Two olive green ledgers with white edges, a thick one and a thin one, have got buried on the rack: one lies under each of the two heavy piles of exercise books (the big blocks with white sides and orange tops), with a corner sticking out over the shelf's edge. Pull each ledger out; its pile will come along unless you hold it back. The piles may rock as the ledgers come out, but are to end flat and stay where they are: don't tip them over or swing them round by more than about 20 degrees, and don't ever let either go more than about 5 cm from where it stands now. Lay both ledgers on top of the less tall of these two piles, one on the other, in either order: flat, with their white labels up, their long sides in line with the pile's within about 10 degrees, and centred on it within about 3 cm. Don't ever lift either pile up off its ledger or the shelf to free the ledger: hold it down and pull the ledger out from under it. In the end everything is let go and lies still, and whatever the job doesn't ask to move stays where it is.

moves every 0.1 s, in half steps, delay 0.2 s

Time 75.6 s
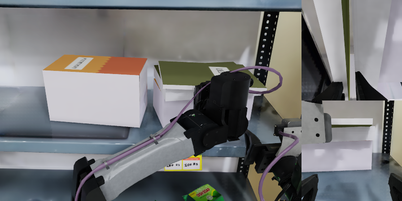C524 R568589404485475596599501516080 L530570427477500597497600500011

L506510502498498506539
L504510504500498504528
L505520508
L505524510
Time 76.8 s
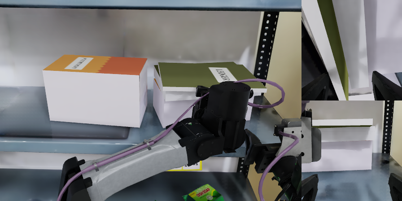C524 R568589404485475596599501516080 L528574420484501599489599497048

R430438518474498494500 L386490450503526488500
R440438519471506492500 L395510459500526498500
R449456528463514491500 L396524467498520504500
R453470536459516491500 L396530473498516506500
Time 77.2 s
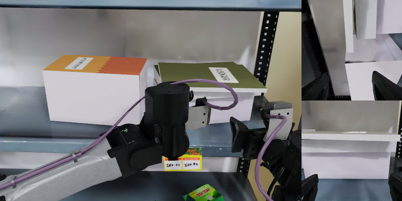C524 R554577406475480595597501526080 L502569407497499600497600501048

R470490552465518491500 L394534475496512506500
R487504561473520492500 L394538477496508506500
R507516559483518493500 L395540479495508508500
R510508549490514495500 L397542479493508507500
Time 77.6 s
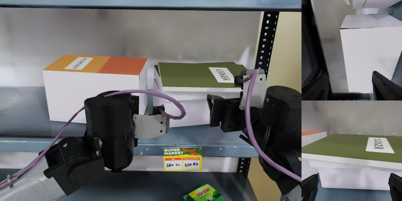C524 R544571413476496597597502524080 L481571402500498600499600502048

R511494535498508496500 L443534489493510507500
R516478525504504498500 L490528495491514507500
R518478530506502499500 L529526508491516507500
R517478536506502501500 L533528513489512509500
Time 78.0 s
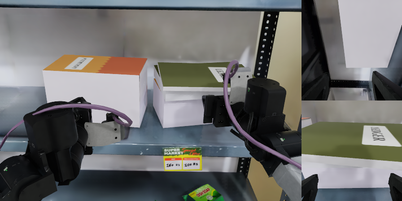C524 R545575422480504598598501520080 L462573397497495600500600505048

R513476537508500501500 L525522510492508505500
R511478541508500501500 L519518510494506505500
R507480541508498501500 L513512507496504504500
R503480538506498501500 L508508503
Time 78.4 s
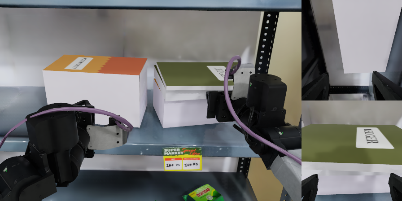C524 R548575427483503598598501517080 L466575399502499600497600501048

R499482538506496501500 L502504500
R497486540
R498488528
R498488518
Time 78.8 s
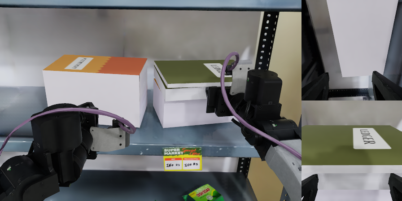C524 R548574432482503598598501518080 L467576399503500600496600500048

R505488484
R510488455
R516490425
R518488401
